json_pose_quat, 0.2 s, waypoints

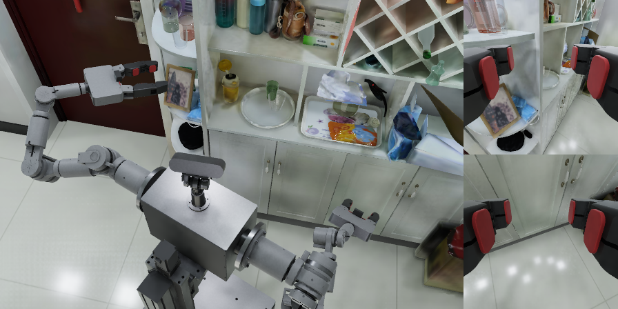R 715 -414 -522, 76 -2 -65, -3 -100 0, 106. L 521 520 -11, 82 -55 -17, -56 -83 -4, 106. Base. Head 22 28. Camera -463 -467 1315, 49 32 -81, 54 -84 0
{"right": {"position": [0.715, -0.414, -0.522], "rotation": [0.007, 0.909, -0.011, 0.417], "gripper": 0.106}, "left": {"position": [0.521, 0.520, -0.011], "rotation": [0.174, 0.727, -0.237, 0.620], "gripper": 0.106}, "base": [0.000, 0.000, 0.000], "head": [0.382, 0.489]}

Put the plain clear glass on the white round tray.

{"right": {"rotation": [0.006, 0.908, -0.011, 0.418]}, "left": {"position": [0.537, 0.553, 0.035], "rotation": [0.160, 0.732, -0.222, 0.624]}, "head": [0.382, 0.488]}
